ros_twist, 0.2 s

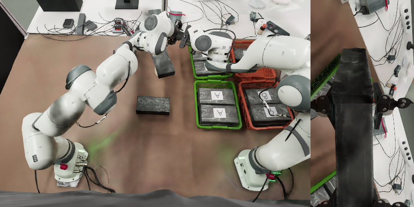R 658 -196 286, 72 -9 -69, 63 -34 70, 49. L 702 -92 300, 57 -45 -69, 61 -33 72, 57. Camera -171 12 1095, 44 3 -90, 4 -100 -1

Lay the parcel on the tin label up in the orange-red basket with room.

right_twist: {linear: {x: 0.000, y: -0.004, z: 0.000}, angular: {x: 0.00, y: 0.00, z: 0.00}}
right_gripper: {position: 0.009}
left_twist: {linear: {x: -0.038, y: 0.033, z: 0.047}, angular: {x: -0.01, y: 0.00, z: 0.02}}
left_gripper: {position: 0.080}
